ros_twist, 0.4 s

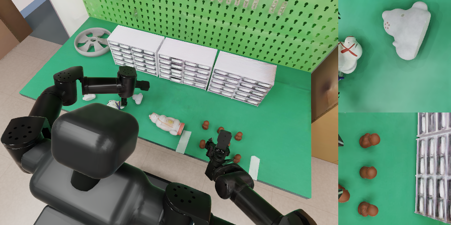R 393 -299 149, 77 3 -64, 3 -100 0, 55. L 474 288 71, -14 24 -96, -87 -50 0, 88. Camera -16 -218 1040, 46 20 -87, 39 -92 0

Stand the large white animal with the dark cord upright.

right_twist: {linear: {x: 0.000, y: 0.000, z: 0.000}, angular: {x: 0.00, y: 0.00, z: 0.00}}
right_gripper: {position: 0.055}
left_twist: {linear: {x: -0.004, y: 0.013, z: -0.044}, angular: {x: -0.02, y: -0.01, z: -0.01}}
left_gripper: {position: 0.088}
